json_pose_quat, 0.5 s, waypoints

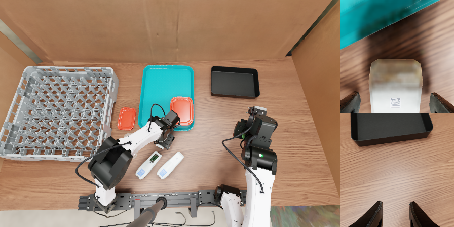R 286 -341 234, 68 -22 -70, -29 -96 2, 21. L 271 9 19, -1 1 -100, -51 -86 0, 63. Camera 54 -33 945, 37 0 -93, -4 -100 -1
{"right": {"position": [0.286, -0.341, 0.234], "rotation": [0.065, 0.913, -0.132, 0.381], "gripper": 0.021}, "left": {"position": [0.271, 0.009, 0.019], "rotation": [0.002, -0.965, 0.263, 0.007], "gripper": 0.063}}

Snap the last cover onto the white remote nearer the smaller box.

{"right": {"gripper": 0.022}, "left": {"position": [0.271, 0.010, 0.017], "rotation": [0.003, -0.965, 0.263, 0.009], "gripper": 0.060}}
